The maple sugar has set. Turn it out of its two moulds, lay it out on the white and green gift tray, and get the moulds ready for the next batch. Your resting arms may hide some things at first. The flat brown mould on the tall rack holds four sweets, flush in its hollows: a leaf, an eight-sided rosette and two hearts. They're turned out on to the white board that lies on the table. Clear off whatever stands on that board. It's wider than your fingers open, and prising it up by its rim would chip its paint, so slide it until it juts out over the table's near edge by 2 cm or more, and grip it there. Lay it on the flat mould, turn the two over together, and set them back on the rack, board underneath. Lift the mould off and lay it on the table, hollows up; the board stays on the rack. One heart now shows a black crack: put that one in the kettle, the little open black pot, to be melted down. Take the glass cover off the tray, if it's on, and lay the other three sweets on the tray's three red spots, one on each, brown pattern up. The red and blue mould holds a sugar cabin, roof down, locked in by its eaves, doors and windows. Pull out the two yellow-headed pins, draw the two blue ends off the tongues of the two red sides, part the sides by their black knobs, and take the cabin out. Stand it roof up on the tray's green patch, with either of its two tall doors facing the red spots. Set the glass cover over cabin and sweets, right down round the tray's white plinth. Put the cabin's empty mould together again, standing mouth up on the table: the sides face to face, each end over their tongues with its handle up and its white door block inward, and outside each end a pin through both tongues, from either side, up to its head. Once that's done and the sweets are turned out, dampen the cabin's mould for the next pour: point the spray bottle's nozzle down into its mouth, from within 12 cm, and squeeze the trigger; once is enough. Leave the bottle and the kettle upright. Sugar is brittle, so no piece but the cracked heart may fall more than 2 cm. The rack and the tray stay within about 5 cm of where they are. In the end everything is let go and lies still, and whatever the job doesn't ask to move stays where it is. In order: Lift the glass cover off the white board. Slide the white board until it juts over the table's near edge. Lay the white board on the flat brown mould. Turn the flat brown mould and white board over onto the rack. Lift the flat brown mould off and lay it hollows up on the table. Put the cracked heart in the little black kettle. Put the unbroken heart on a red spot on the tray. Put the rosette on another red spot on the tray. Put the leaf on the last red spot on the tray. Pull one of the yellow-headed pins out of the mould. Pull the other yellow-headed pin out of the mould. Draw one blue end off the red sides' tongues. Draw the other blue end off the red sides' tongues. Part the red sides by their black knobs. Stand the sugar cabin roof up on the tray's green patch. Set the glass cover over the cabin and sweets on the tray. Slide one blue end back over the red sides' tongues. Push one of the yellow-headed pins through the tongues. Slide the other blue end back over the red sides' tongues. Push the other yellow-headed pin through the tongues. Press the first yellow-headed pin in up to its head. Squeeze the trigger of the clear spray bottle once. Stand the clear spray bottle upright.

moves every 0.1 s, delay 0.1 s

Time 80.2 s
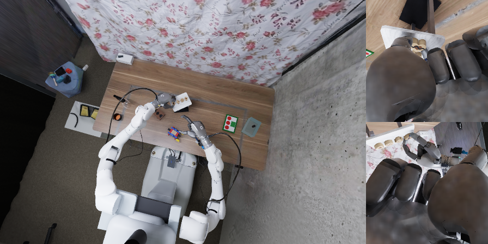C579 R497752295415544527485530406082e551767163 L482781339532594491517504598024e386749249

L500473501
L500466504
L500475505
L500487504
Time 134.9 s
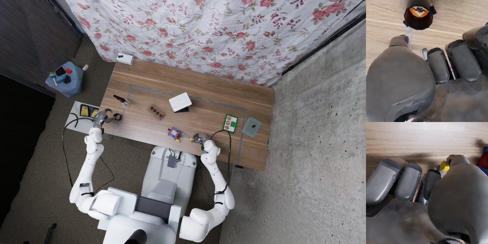C579 R518818277433570476452434441013e563758178 L363800323528594519436504577037e350749190

R506498504505500496491
R512496508511500491491
R514495508514500489491
R513495507514499490491
R513496507513499490491
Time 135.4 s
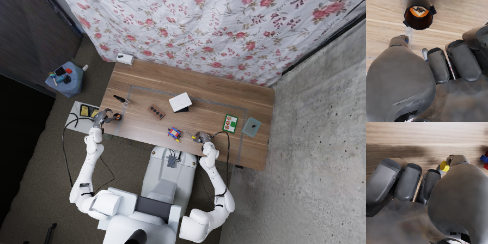C579 R523816280442581488445451432013e563759173 L363800323528594519436504577037e350749190

R515496507513500489491
R514496507513500489491
R513496507513500490491
R513497507514500490491
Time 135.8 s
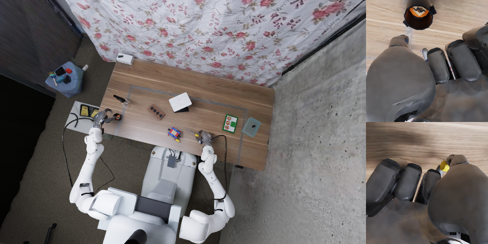C579 R529813285456590505439474425013e562760165 L363800323528594519436504577037e350749190

R514498507514500490491
R514504506512499490491
R514507507512500490491
R510519503508500493491e487508486
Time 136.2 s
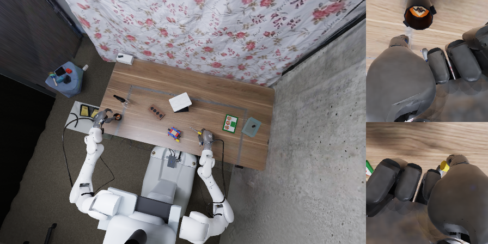C579 R535812289469592524438500422013e560761158 L363800323528594519436504577037e350749190

R503531499504500496491
R502536497
R501535497
R499522498
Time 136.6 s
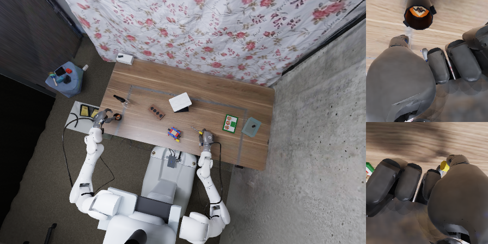C579 R537822290475592530438509422013e556763155 L363800323528594519436504577037e350749190

R499510498499500501516
R499501500500499500516
R500500500500500500511
hold
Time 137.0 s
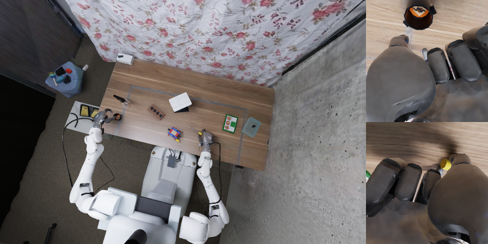C579 R537826290475592530438508422022e555764155 L363800323528594519436504577037e350749190

R499502499
R499502499
R499502499
R502492496
R505482493
R510470492
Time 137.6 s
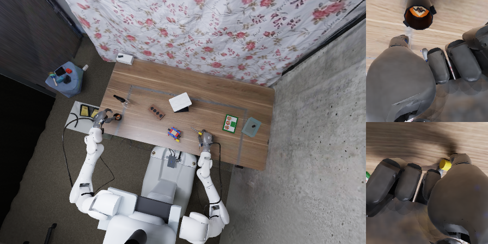C579 R536824288474592529438507422022e555763154 L363800323528594519436504577037e350749190

R513465492
R509477496
R505490500
R502498500
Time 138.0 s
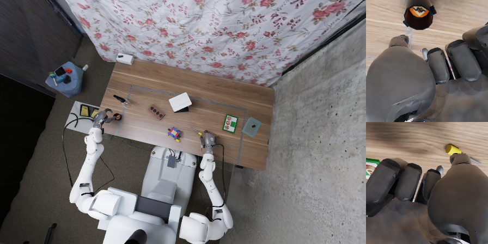C579 R539815286474592529438507422022e559760151 L363800323528594519436504577037e350749190

R502498500
R502497501
R502498501
R501499501
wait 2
R491497497496501506500
R481495494492502511500
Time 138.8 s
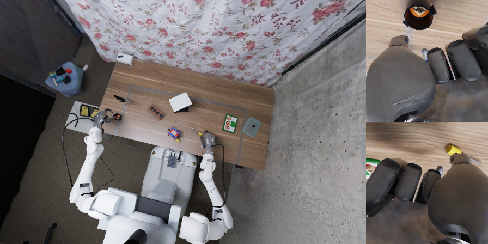C579 R539815285473592528437505422022e559760151 L363800323528594519436504577037e350749190

R474491495491502514500
R472491496491502515500
R472491495491503515500
R473490495491503515500
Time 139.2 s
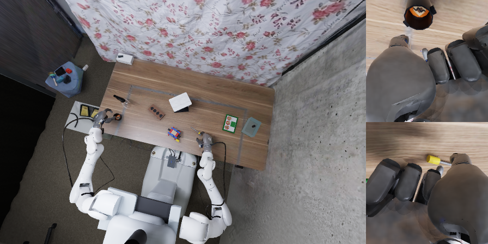C579 R529814282456588516436482425022e558762155 L363800323528594519436504577037e350749190

R472491494491502515500
R472492494490503515500
R473492495490503515500
R471491495491502515500
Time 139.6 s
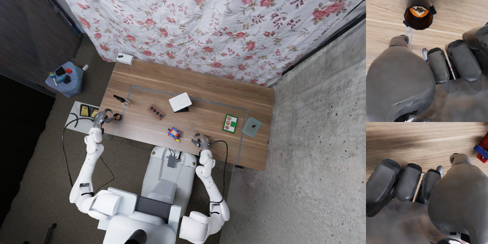C579 R519811278439579506439458433022e555764161 L363800323528594519436504577037e350749190

R471494495491502514500e486509515
R473496495492502512500e484510513
R478498497494502510500
R483502498496501506500
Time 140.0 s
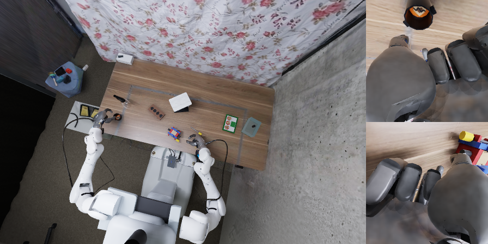C579 R508809276425567499447440441022e551767167 L363800323528594519436504577037e350749190

R486505498498501503500
R486506498498500502500
R488506498
R490504498499500502500e488506500
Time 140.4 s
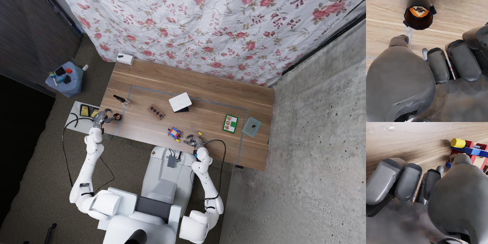C579 R504810275423563498449435444022e548769168 L363800323528594519436504577037e350749190

R491503499e487506499
R490504498499500502500
R491505498499500502500
R492504498
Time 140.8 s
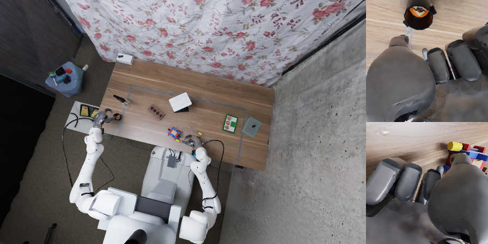C579 R501811275421562498449434444022e545770168 L363800323528594519436504577037e350749190

R495503498
R497501499
R498501499
R498501499
R497501499
R498501499
hold
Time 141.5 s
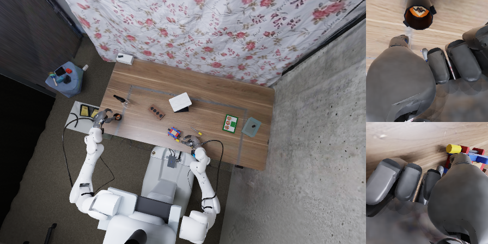C579 R500812275421561498450433445023e544771168 L363800323528594519436504577037e350749190

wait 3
R492506500
R484512499
R477516497
R476517497
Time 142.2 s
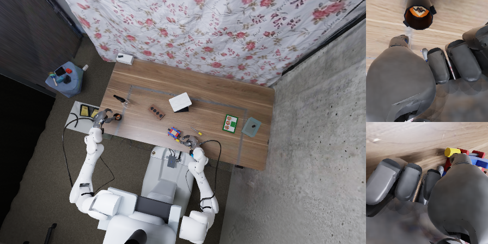C579 R496815275421561498450434444023e541772167 L363800323528594519436504577037e350749190

R482513498
R487509498
R495504500e489503500
R498502500e491502500
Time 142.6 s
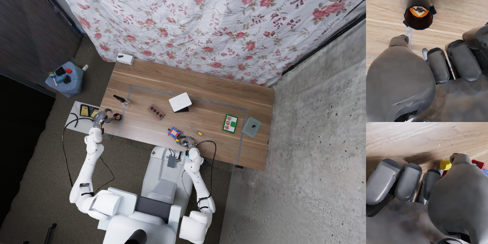C579 R490820275421561498450433444023e537774167 L363800323528594519436504577037e350749190

R500500500499500500476
R502500500499500500476
R502499501500500500490
R501500501500500500490
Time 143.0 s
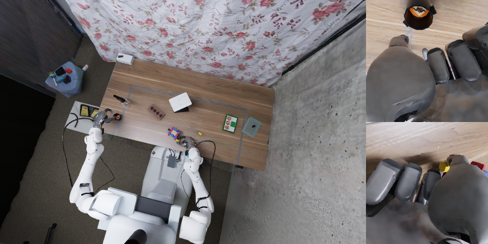C579 R489820274421561497451433445013e535774167 L363800323528594519436504577037e350749190

R502500501500500500490
R505500497
R509499495
R514500491
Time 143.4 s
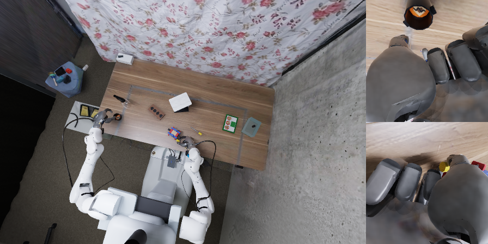C579 R490820274421561497451433445013e535774166 L363800323528594519436504577037e350749190

R517500489e500499484
R522500486e501499480
R523500485
R516500490
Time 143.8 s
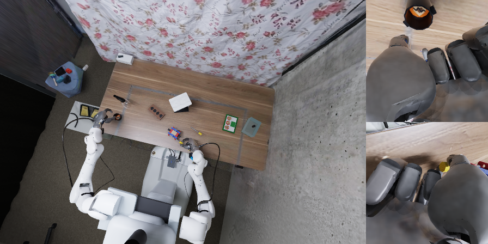C579 R497820269421561497451433445013e537773160 L363800323528594519436504577037e350749190

R514500491
R513499490
R516500490
R511500493
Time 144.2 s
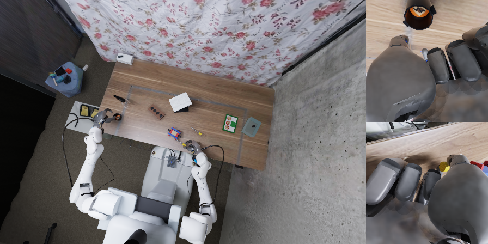C579 R503820265421561497451433445013e539772155 L363800323528594519436504577037e350749190

R508498495
R506496495
R506495496
R506496496
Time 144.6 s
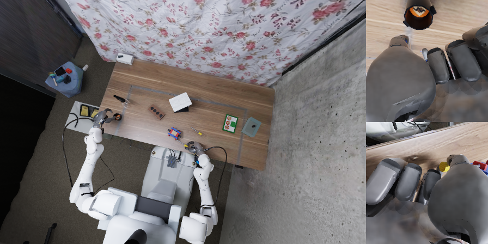C579 R506819263421561497451433445013e540771152 L363800323528594519436504577037e350749190

R506496496
R506496495
R504497497
R502499498
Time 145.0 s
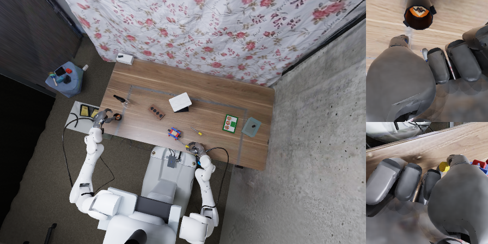C579 R508818262421561497450433445013e541770151 L363800323528594519436504577037e350749190

hold
hold
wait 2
R508498499503502497490 L514499495500503501500
R517497498505504494490 L528497490500507503500
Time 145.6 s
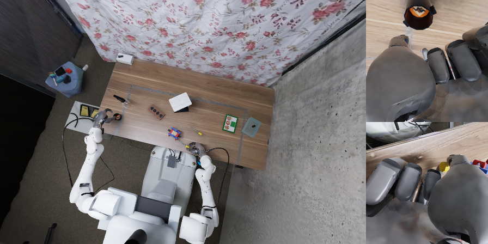C579 R509817262421561498450434444013e541770150 L363800323528594519437503577037e350749190

R514498497504503495490 L525499491500506502500
R513499497504503495490 L525501490499506502500
R516498498505503494490 L529500488499507503500
R518498497505504494490 L537499486500509503500
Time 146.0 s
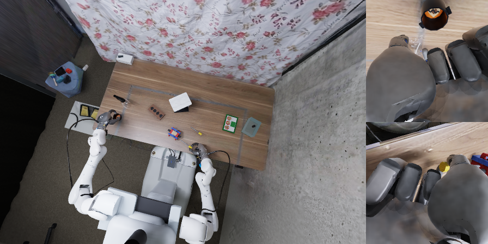C579 R515816261426567505442442443013e540769144 L373799320526595517443501582037e349748188

R512499498503503496490 L525500490500506502500
R512499498503503496490 L525500490499506502500
R516498498505504495490 L529499489500508503500
R519498497505504494490 L537498487500510503500
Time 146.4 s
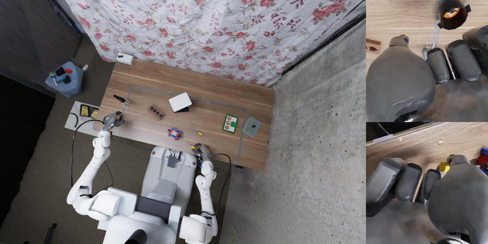C579 R521816261432572513436450442013e538768139 L384798316525596514451499587037e348747188

R512499497503503496490 L525500490499506502500
R512498498504503496490 L525499490500506502484
R515498498505503494490 L530498489500507503484
R519499496505504493490 L537498487500509503495
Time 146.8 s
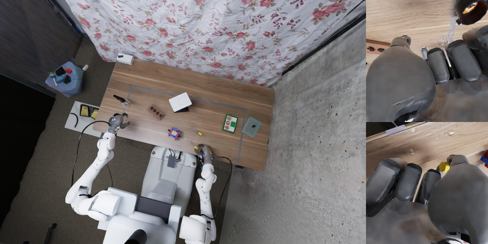C579 R527815260438576520430458442013e536766133 L395797312522597512460498592026e347746189

R513499497503503496490 L525499492500506502500
R512499497503503497490 L525497492500506502500
R516498498505504495490 L530497490500507502500
R519499497505504494490 L538496488500509502500
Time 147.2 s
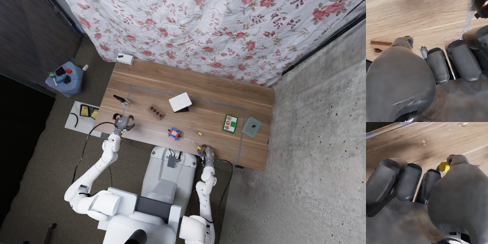C579 R533814259444578528425467443013e533765129 L406797308520597510469497595022e347745192

R512500497503503496490 L525497493500506502500
R513500497503503495490e489498492 L525496493501507502500
R516499497504504494490 L530496491501508503500
R519500496505504494490 L537497488500509503500
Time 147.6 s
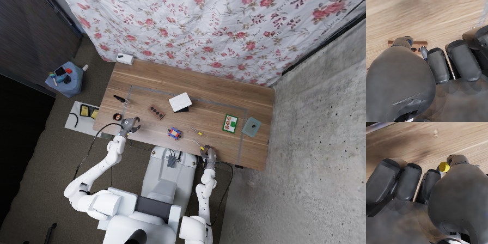C579 R539813259452580535420476444013e530763124 L418796304518598508479496598022e346744196

R513501497503503496490 L526496493500506502500
R513501496502503496490 L525495494501506502500
R516499497504504495490 L530495492501508502500
R519499496505504494490 L538495489500509502500
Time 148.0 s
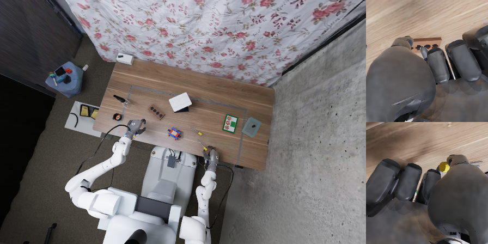C579 R544812258459581541417485447013e527762121 L429796300515599506488496599022e347744202

R513501496503503496490 L525495495501506502500e504499521
R513502497503503496490 L526494495501506502500e506500521
R516502498504504495490 L530494493501508503500
R519504496505504494490 L538494490501509502500
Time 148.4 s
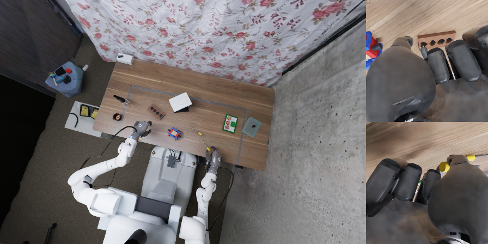C579 R550812257467581548414494450013e524761119 L439795296512599505498496600022e349745210

R512504497503503496490 L527493495501506501500
R509507496501502497490 L529494493500506501500
R509508498502502497490 L533494492501508502500
R509510498502502497490 L540494489501509501500
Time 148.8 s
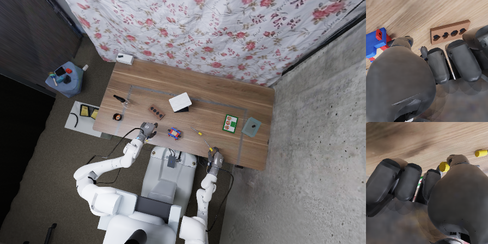C579 R555813257474580553412502453013e523760117 L450794292508600504508495600022e354748216

R506508498 L527495494501506501500
R503512498 L527495494500506501500
R502517499501501499490 L532496492500507502500
R502521499e493505505 L539495489500509502500
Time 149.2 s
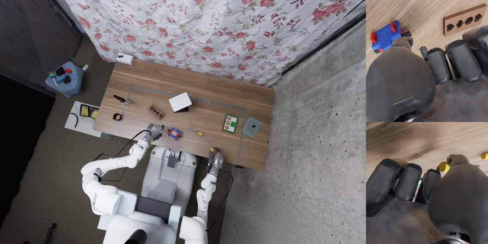C579 R558817256477580555411505455013e522760117 L461793289505600503517496598022e361753221

R499515500 L528495493500506501500
R499514501 L527497494501506501500
R499517502 L531501492501508502500
R498515501 L527502491500507501500
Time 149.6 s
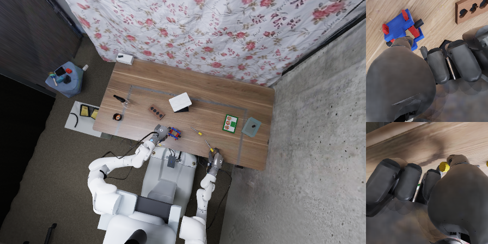C579 R558823256477580555411506455013e520761119 L473793285503600503527496596022e369757226

R498507500500500501515 L517510496500503500500
R499501501500500500515 L512521498500502500500
R502493495500500500511 L507518496e502501501
R503487491 L502509496e500498503
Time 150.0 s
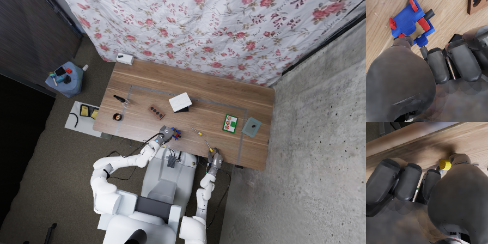C579 R558825255477580555411505455022e520762119 L479797283502600503532496595022e374760227

R505487490
R505489492 L500498502
R504491492
R504492493
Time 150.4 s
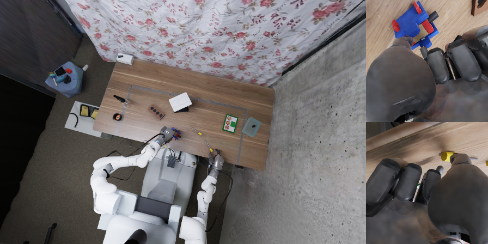C579 R559820252477580555411505455022e520759116 L480799283502600503532496595022e373759227

R503494494
R503494495
R503495495
R503495495
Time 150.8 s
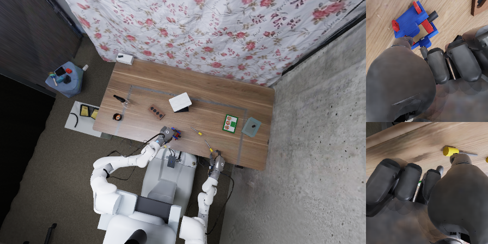C579 R560817250477580555411505455022e520757114 L480798283502600503532496595022e373759228

R502495495
R502497497
R501500498
hold
